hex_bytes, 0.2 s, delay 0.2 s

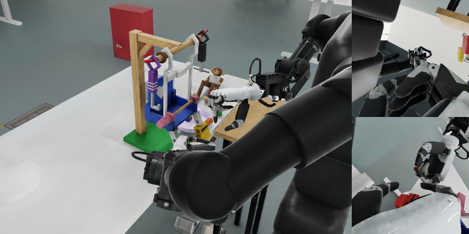R 132 518 753, -41 58 -71, -77 -64 -8, 37, tips -3 101 204, -6 160 210, -16 119 142, -33 121 143, -50 129 144. L 101 541 698, 85 -4 52, -48 34 81, 7, tips 40 118 196, 43 149 198, 41 120 137, 59 124 134, 77 131 132. Camera 686, 1 55 84, 100 -1 0

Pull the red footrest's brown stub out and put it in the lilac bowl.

8068098148017F67FCAA4800800800800800800800800800800800800800800800800800800800800800FFF800800800800800800800800800800800800800800800
